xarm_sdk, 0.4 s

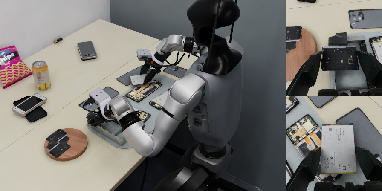R 359 -128 33, 38 47 -80, 76 -65 -2, 64. L 316 197 57, 71 -5 -70, -7 -100 -1, 66. Camera -410 882 910, 48 -63 -61, -79 -61 0
right.set_servo_cartesian([358.9, -128.4, 33.2, -178.2, -37.3, 48.6])
right.set_gripper_position(660)
left.set_servo_cartesian([315.9, 197.4, 57.3, -179.3, -45.6, -4.7])
left.set_gripper_position(686)

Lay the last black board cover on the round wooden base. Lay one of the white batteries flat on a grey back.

right.set_servo_cartesian([391.1, -142.6, 42.5, -179.2, -38.1, 18.3])
right.set_gripper_position(545)
left.set_servo_cartesian([340.8, 277.7, 57.5, -180.4, -47.3, 1.2])
left.set_gripper_position(615)
